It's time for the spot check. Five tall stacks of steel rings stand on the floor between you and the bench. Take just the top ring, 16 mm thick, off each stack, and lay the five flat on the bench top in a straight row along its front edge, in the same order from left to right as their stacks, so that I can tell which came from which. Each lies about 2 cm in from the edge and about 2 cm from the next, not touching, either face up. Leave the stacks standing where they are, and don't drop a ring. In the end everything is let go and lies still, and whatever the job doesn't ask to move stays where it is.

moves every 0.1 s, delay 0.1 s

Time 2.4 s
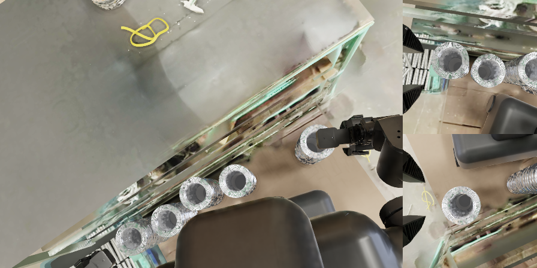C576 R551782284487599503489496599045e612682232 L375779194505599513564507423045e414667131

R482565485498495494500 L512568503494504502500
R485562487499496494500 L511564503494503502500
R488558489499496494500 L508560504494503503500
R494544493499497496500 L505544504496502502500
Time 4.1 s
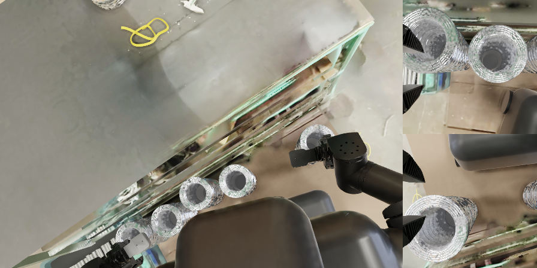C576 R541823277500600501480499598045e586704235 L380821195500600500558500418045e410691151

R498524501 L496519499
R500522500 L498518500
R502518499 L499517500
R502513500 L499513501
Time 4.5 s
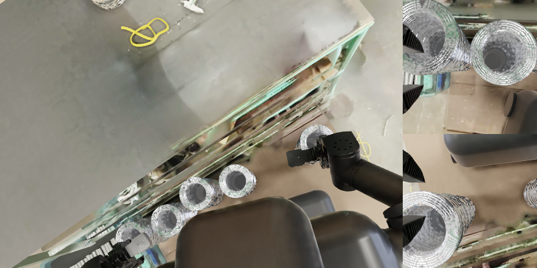C576 R540831278499600501480499598045e579706236 L379827194500600500558500418045e410694156

R501509500 L500510500
R500505500 L499505501
R500503499 L500503500
R500502499
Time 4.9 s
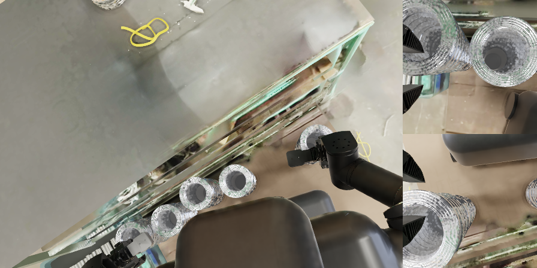C576 R540835278500600501480499598045e576707237 L379831194500600500558500418045e410697160

hold
R500499500499500500460 L500499501500500500460
R500499499499500500460 L500499501500500500460
R500499500500500500464 L500499500499500500464
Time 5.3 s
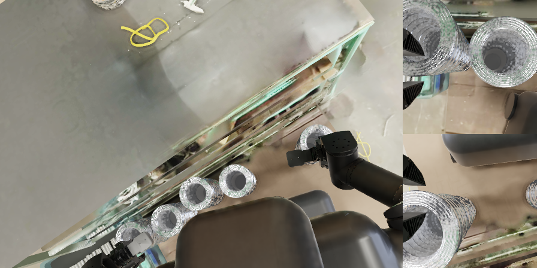C576 R540835278500600500480500598030e576708238 L379831195500600500558500418029e410697161

R501499500500501500478 L499500499499500500478
R501499500500501500478 L499500499500500500478
R500499501500500500478 L499500499500500500478
hold
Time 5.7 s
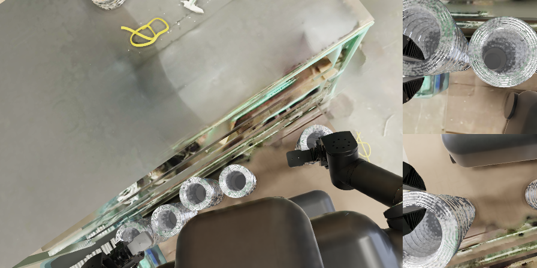C576 R540835278500600500480500598023e576707237 L379831195500600500558500418023e410697160

hold
R500488501 L500488499
R500475501 L500477499
R497455502500498501490 L498458501
R493440502500497501490 L498445501
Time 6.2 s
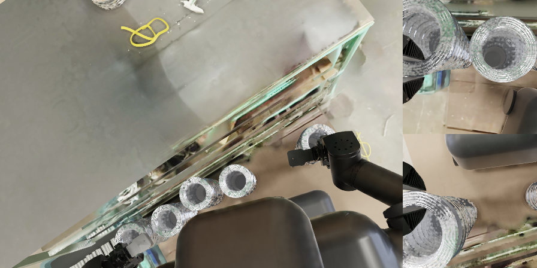C576 R541828277501600499480502598023e582705236 L380825194500600499558499419023e410693155

R488433504500494502490 L499437500
R484433503499491503490 L502436498
R485433502498490503490 L501435498501502500490
R486432501498491503490 L501433498
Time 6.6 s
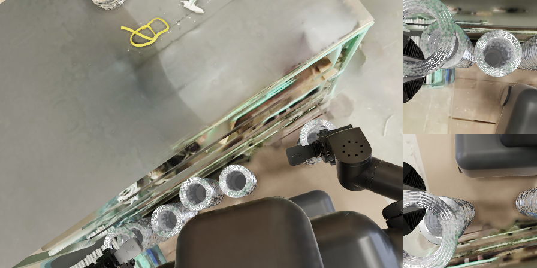C576 R539802278500600496471504596023e595698237 L381801193501600499558499419023e410679140

R486432501498491503490 L500433497
R486432503498491503490 L501434498
R486432505499491503490 L501434497e508456479
R486431507500491503490 L500433498501501501490e511456481
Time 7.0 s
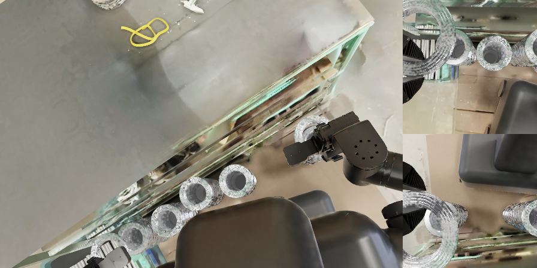C576 R535779276499600490460508591023e603691241 L382779191501600499557499418023e412664130

R486431505499491502490 L500433497
R486431506499491502490 L501434497501502502490
R486431506499491503490e504479533 L501433498
R487431506499490503490e503474539 L501433498
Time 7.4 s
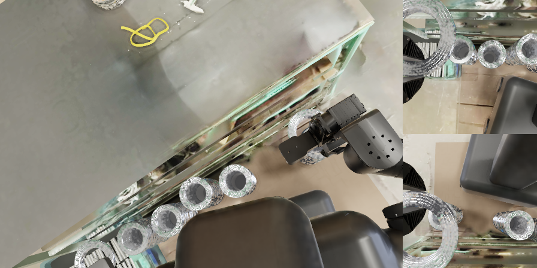C576 R530748277498599486448511585023e606683251 L383750189501600500557499418023e420647123

R488431505500490502490 L500434498
R487432504499491503490 L499434497e523469495
R488432506500490502490 L497436499500502502490e518473497
R487432508501490502490e491446544 L495439501499503502490
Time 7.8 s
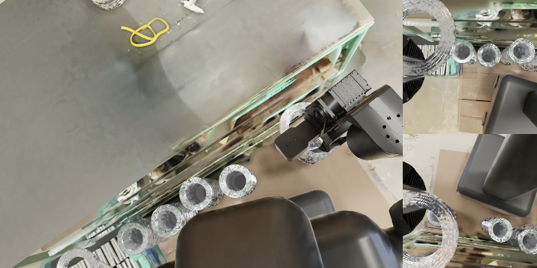C576 R526725277497598481438514578023e607671267 L385727188502600501557500418023e429637120

R478446514503492501490 L490451510
R469460520505495501490 L485462518
R459482523506497501490 L478479529
R453496527507499500490 L474491536501502502490
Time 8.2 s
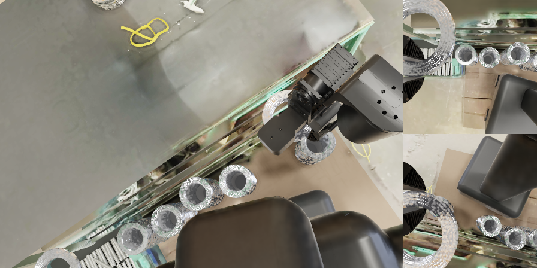C576 R516703281498598482430511570023e597654286 L381707192501600499555499416023e427633121

R462503521505500499490e459489527 L479497531
R474502516504500499490 L484499523e468496513
R488500509 L491499511e483494508
R495500504 L496498503
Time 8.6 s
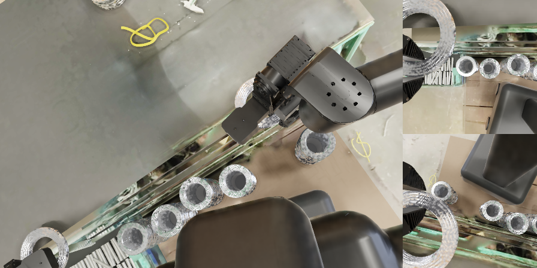C576 R503703288499599488429508570023e583651295 L374706203500600500554500416023e412634125

R499499502
R499499502
R499499502
R499499502
R499499501
hold
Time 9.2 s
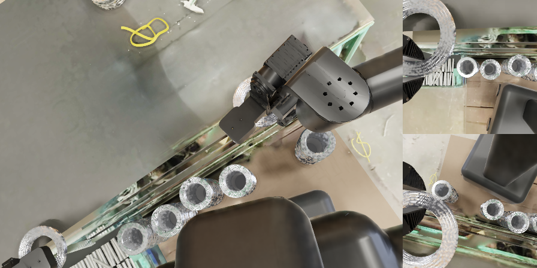C576 R503703289499599488430508571023e582650296 L373705203500600500554500416023e410633126

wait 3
R486502507502500500490 L492501512500501500490
R472504515503500500490 L484502523
R455507524505500499490 L473503539500502500490
R445509530507500499490e443485516 L467503548
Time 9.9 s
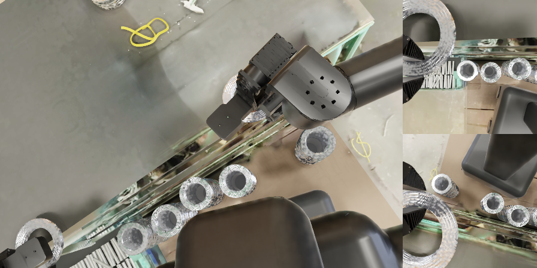C576 R495704293499600492429505571023e574650299 L369706209500600500553500415023e403633131

R453507525507500499490e452482512 L471502542
R469504520505501499490 L479502529500501500490
R486503510 L489501514
R496502503e495495501 L496499506
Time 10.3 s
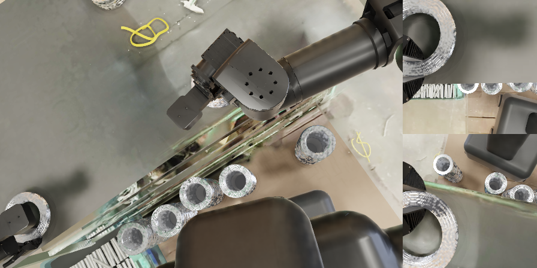C576 R478707302499600500429500571023e558646303 L359707223500600499551499414023e388635142

Re499495501
hold
hold
hold
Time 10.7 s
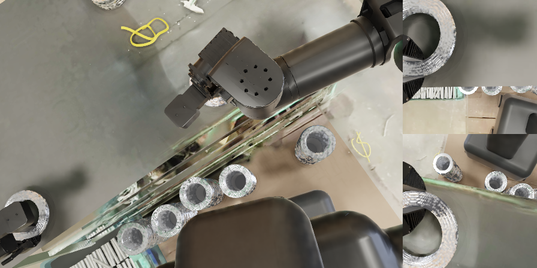C576 R477707302499600500430500571023e557645303 L359707224500600499551499414023e387635143

R501504500 L500504501
R501508499 L500509500
R501510499 L500511499
R501510499e499494501 L500511499
R501508500e498491501 L500509500
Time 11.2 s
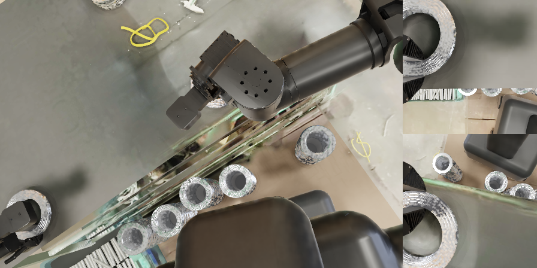C576 R478710302499600499430500571023e557646303 L359710224500600500551500414023e387636143

R501504502 L501506499
R500502501 L500504499
L500503499
R500501500500500499522 L500503499500500500522
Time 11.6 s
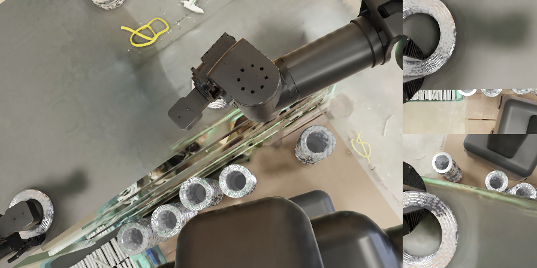C576 R478712302499600500430500571023e557644303 L359712224500600500551500414023e386636144

R500502500500500500522 L499502499500500500522
R501501500500500500519 L500502499500500500520
R502503498499501499509e500495500 L501502498500500500509
R501502498e498495501 L501502498
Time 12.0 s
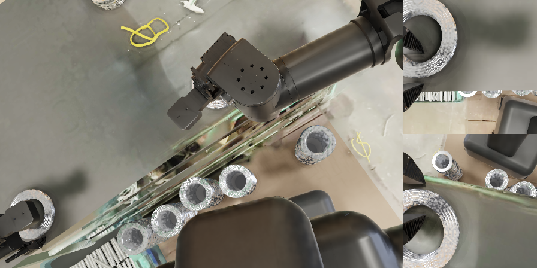C576 R477711302499600500430499571042e557644303 L359712224500600500551500414042e386636144

L501502499
R501501500
R501502499
hold
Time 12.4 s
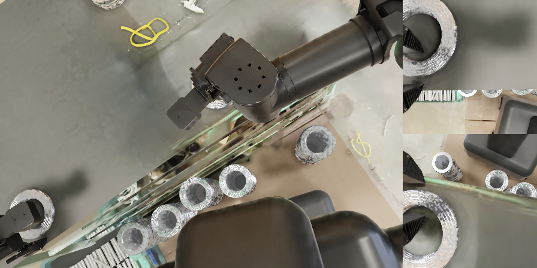C576 R477712302500600500430500571044e556643303 L359712224500600500551500414044e387636143

hold
hold
hold
R500487500 L500488499
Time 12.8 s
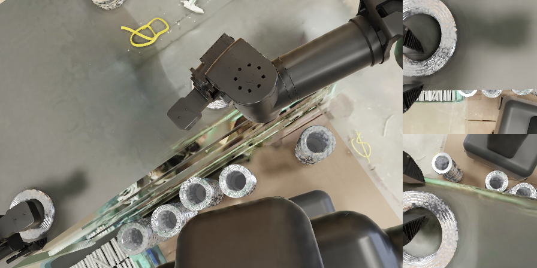C576 R478712302500600500430500571044e556643303 L359712224500600500551500414044e387636143

R501474500 L501475499
R511468511 L509473492503506501500
R524470521 L519479485506512501500
R540476532 L530488474508517500500
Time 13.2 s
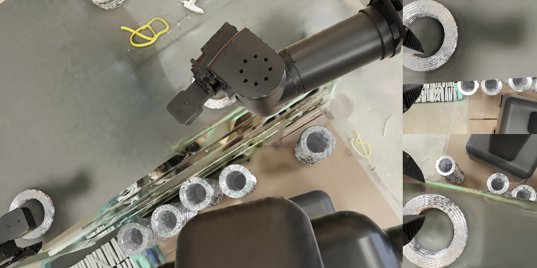C576 R480704303500600500430501571044e559638303 L360705223500600501547501412044e389635141

R549481538e555481486 L536494470510521501500
R551484539e552483483 L540500468510521501500
R548485539 L541503469510521500500
R536490528 L542518482507518500500
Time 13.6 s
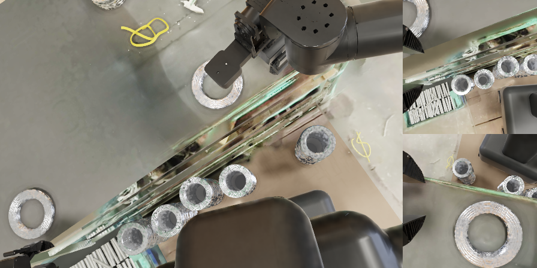C576 R498696317500600500430500571044e579632298 L374702211501599514520513403044e410636126

R526493520 L542532493504514501500
R512496509 L545544508501510500500
R504498504 L543551516499506499500
Re499490499 L544553522498505499500
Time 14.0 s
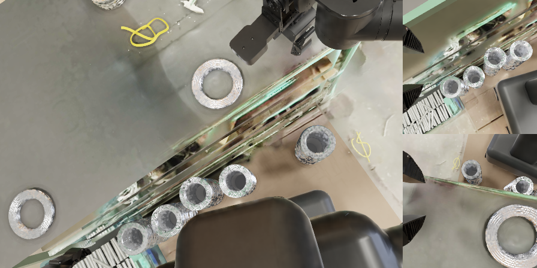C576 R509693326500600500430500572044e588630294 L392717208502598519499519402044e421641122

Re499489499 L544554522498504499500
L545553522498504498500
L545554522498505498500
L545554522498505499500
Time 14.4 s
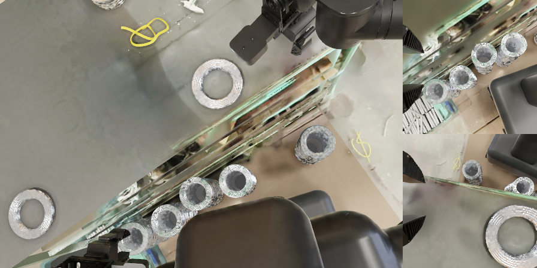C576 R509693326500600500430500572044e588628294 L407739216501599515493515401044e412651127

L544555521498505499500
L544555520497505498500
Re499490499 L542555520497504499500
Re499490499 L541555522498504500500
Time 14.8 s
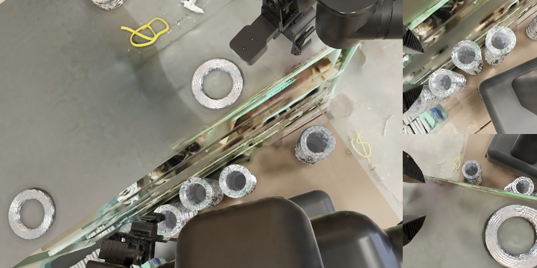C576 R509693326500600500430500572044e588628294 L421759223502599512487512402044e403667137

L542555523498504500500e520557534
L541554524497504500500e525553535
L539554524497504500500
L539555524498505500500
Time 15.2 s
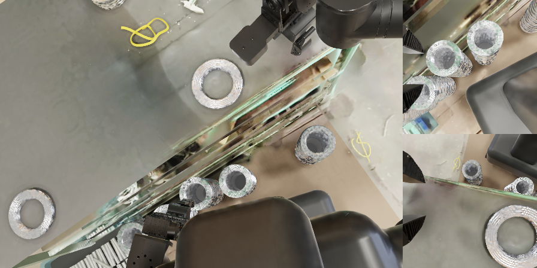C576 R509693326500600500430500571044e588626294 L438784232501600507481507402044e411691152

L538555523498505500500
L538555522497504501500
Re499493499 L537555522497504501500
Re499492499 L533554519497504500500
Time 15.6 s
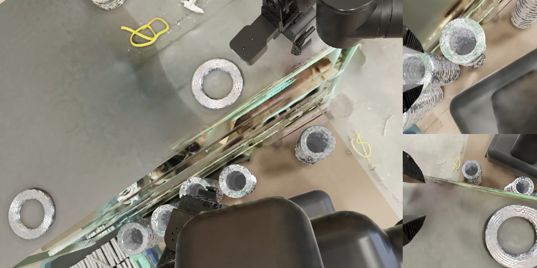C576 R509693326500600500430500572044e588626294 L452803239501600504476504403044e423704164

L525552516497504501500
L512541509498503501500
L504529504
L498515501
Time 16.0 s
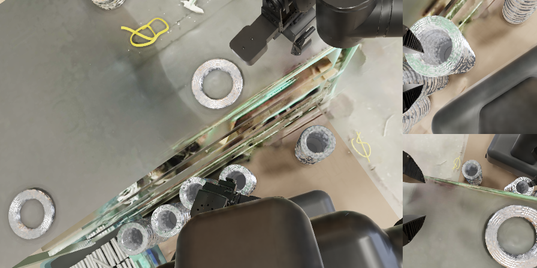C576 R509693326500600500430500571044e587624294 L462825245500600501470501405044e435712181

L501504501e498501508
L502499502e496500505
L499499502
L500499503
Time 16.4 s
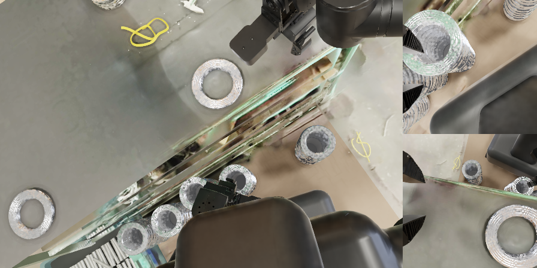C576 R509693326500600500430500572044e587624294 L462827245500600500470500405044e434712183

L499500502
hold
hold
hold
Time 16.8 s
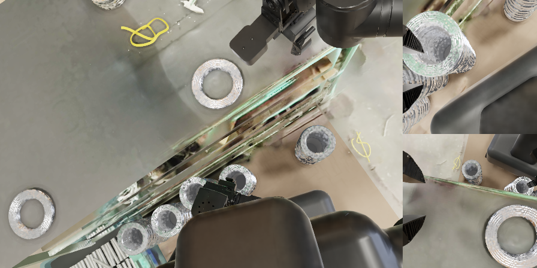C576 R509693326500600500430500572044e587624294 L462827245500600500470501405044e434712184

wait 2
L500506499
L500511498
L500517497
L501520498
L500519498
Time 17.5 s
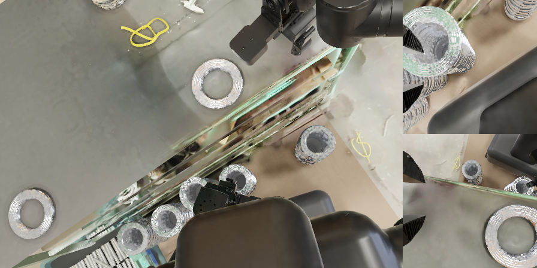C576 R509693326500600500430500572044e587624294 L462831245500600501470501405044e435712186

L500516499e501501518
L500512499e498501516
L498509501
L498506500
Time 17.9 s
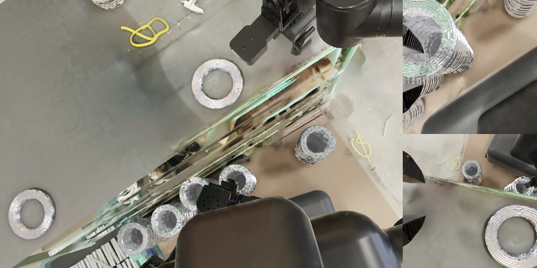C576 R509693326500600500430500572044e587624294 L463838244501600501471501404044e437713192

L500503500
hold
hold
L502499500499501500460
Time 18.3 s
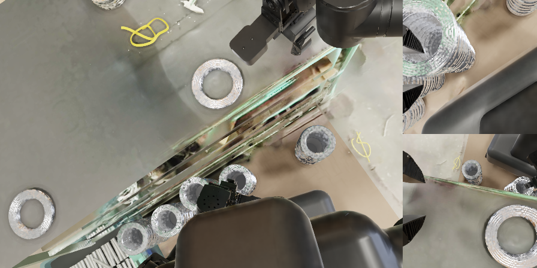C576 R509693326500600500430500572044e587624294 L462840244500600501470500405044e437713193

L502499500499501500460
L501499500500500500465
L499500500500500500476e495500502
L499500500500500500477e495500502
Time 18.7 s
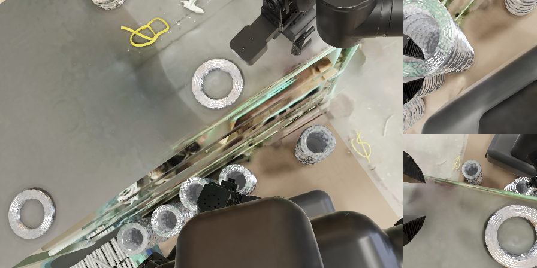C576 R509693326500600500430500572044e587624294 L462839244500600500470500405024e437713193

L499500500500501501477
hold
hold
hold
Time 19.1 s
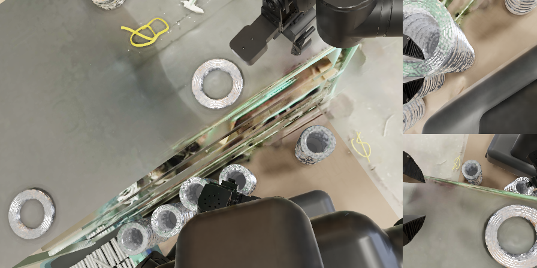C576 R509693326500600500430500572044e587624294 L462839244500600500469500405024e436713194

hold
hold
hold
L499488500
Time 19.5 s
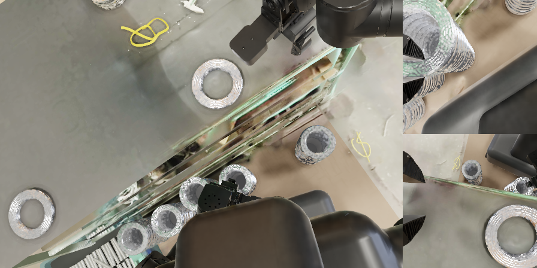C576 R509693326500600500430500572044e587624294 L462839244500600500469500405024e436713194

L500475500
L503455503
L506439505501501498490
L506432507501504497490
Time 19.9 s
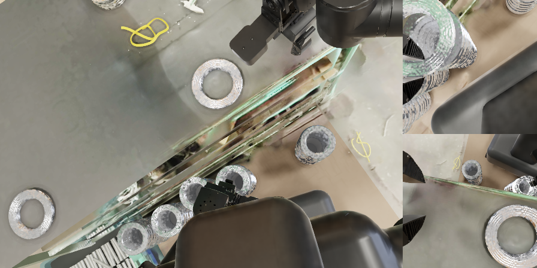C576 R509693326500600500430500572044e587624294 L461830243498600498469497405024e431712187

L506431508501507496490
L505431508501508496490
L504430507500509496490
L505430507500509496490
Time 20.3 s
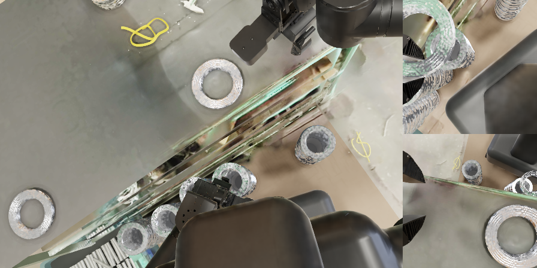C576 R509693326500600500430500572044e587624294 L461800244501600496461497408024e418707179

L504430509501509496490
L503430511501509496490
L502430510501509497490
L502430510501508497490
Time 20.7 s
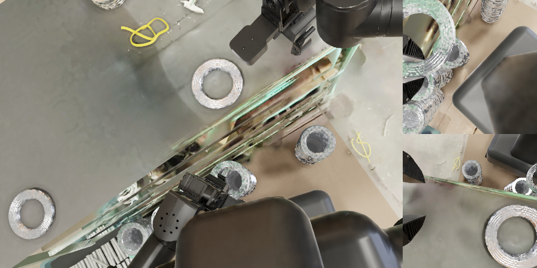C576 R509693326500600500430500572044e587624294 L462773245505600492449496414024e409703180

L502430509501508496490
L501430510501509496490
L500430510501509497490e434453575
L497430510502510499490e443443577
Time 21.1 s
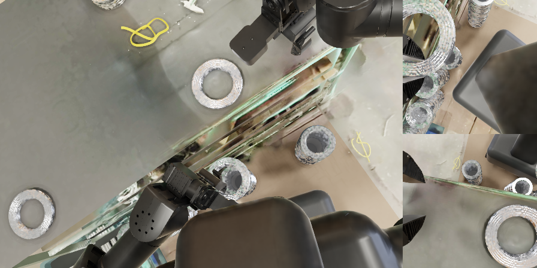C576 R509693326500600500430500572044e587624294 L463746246510599488440496420024e398697192

L499429510502510498490
L499429510502510498490
L499430510502510498490e481446547
L493440516503506500490e485450534
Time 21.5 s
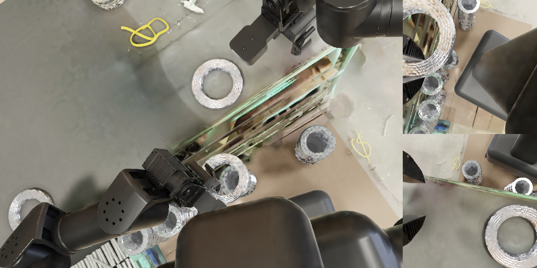C576 R509693326500600500430500572044e587624294 L463719247512598484430497429024e382677215

L487448523505503501490
L476469534505496503490
L468487543507492504490
L461501547506488505490e488476490
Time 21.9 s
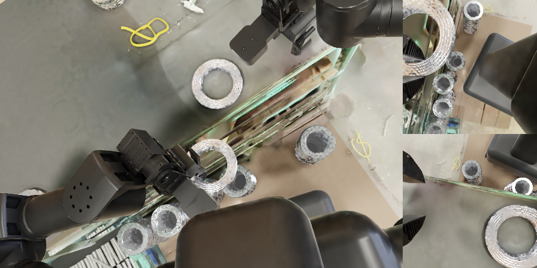C576 R509693326500600500430500572044e587624294 L458703254510599486428498431024e378663223

L460506548506487506490e490478493
L460506545506487507490
L464506541506488505490
L474505531504491504490
